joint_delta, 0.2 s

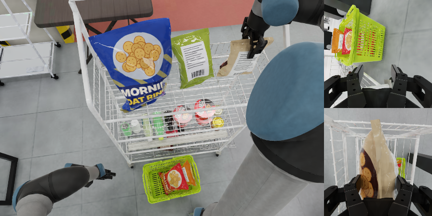R joints -204 -64 85 -106 -92 65, 627 -393 1045, -11 0 -99, -99 -2 11, 60. L joints -165 43 35 -130 -138 210, 374 301 200, -20 -82 -53, -15 56 -81, 50. Camera 152 1 1651, 42 -7 -91, -15 -99 1

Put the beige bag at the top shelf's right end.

R498501505496500498501 L500500500500500500499
